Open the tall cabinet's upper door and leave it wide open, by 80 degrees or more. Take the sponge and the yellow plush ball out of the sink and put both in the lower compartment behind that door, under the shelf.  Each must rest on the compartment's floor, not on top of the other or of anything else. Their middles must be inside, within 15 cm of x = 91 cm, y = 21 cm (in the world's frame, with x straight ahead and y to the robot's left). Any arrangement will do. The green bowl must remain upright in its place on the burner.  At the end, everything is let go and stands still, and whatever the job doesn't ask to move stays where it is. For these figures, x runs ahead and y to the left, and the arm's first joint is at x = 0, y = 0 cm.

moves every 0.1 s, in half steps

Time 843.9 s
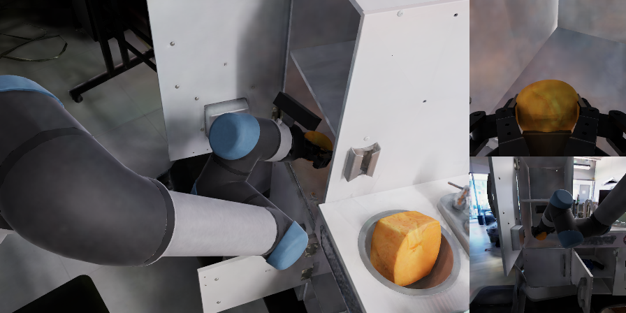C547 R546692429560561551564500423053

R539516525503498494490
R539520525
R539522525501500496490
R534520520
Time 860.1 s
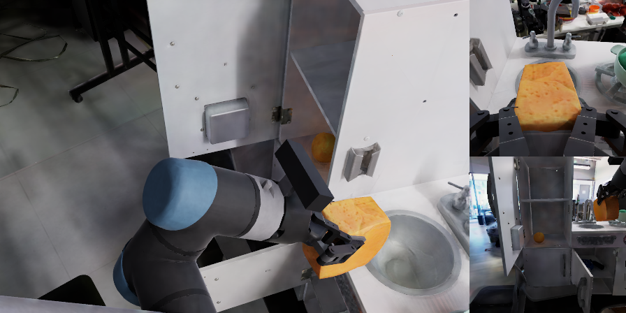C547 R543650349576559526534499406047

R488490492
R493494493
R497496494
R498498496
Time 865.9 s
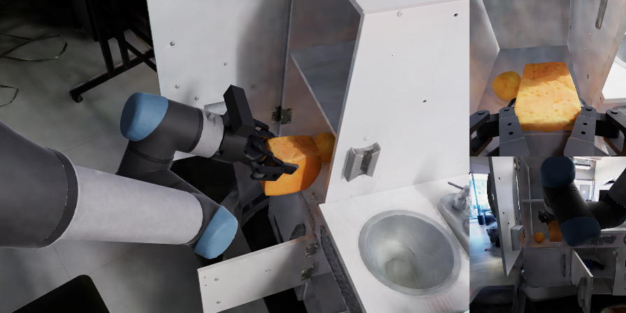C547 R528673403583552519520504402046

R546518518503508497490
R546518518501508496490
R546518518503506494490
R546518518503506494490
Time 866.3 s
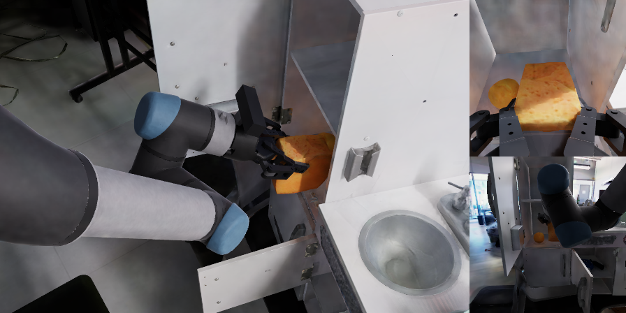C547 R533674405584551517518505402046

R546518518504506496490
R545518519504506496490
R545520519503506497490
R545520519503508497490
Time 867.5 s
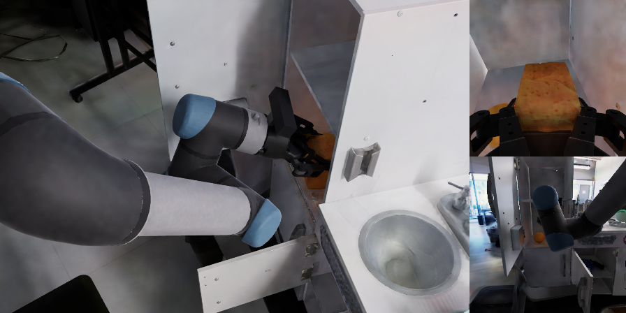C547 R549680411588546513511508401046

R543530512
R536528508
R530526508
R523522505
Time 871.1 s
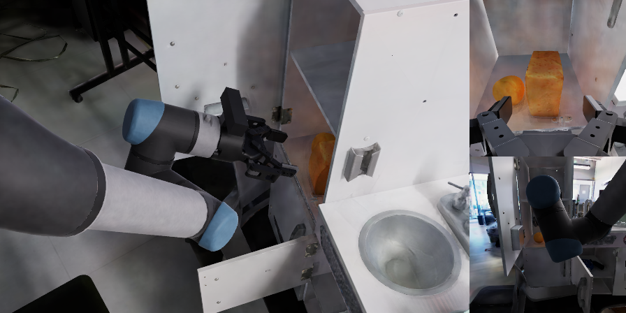C547 R529676407588544515517500402078

R492492500
R493494502
R494494503
R496496502
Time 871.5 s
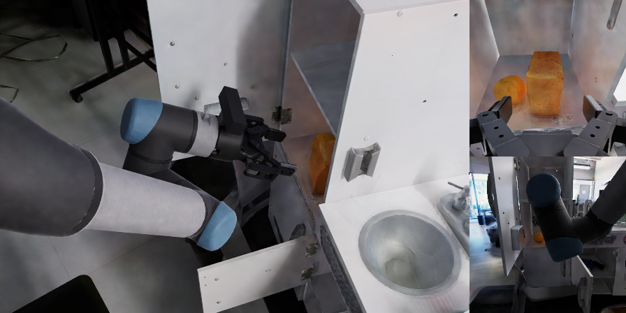C547 R528675407588544516518499402078

hold
hold
hold
hold
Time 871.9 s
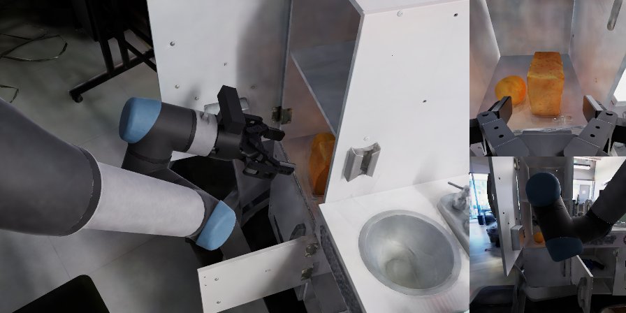C547 R528675407588544516518499402078

hold
hold
hold
hold
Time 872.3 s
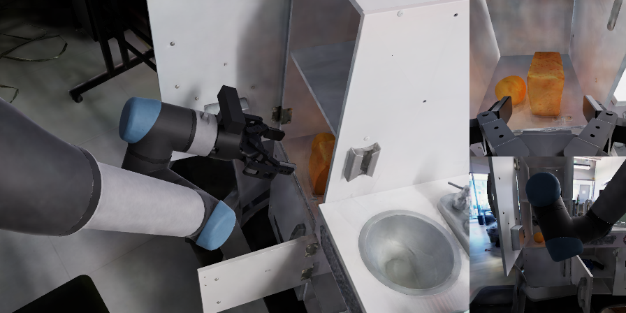C547 R528675407588544516518499402078

hold
hold
hold
hold
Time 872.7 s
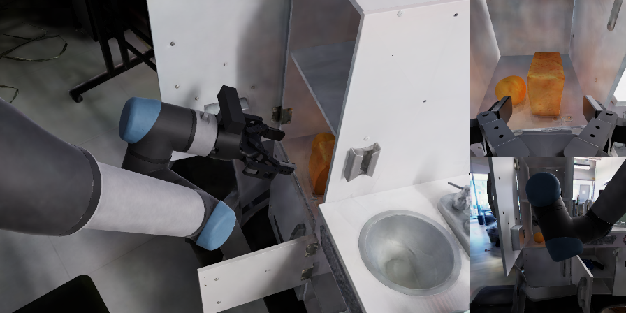C547 R528675407588544516518499402078

done
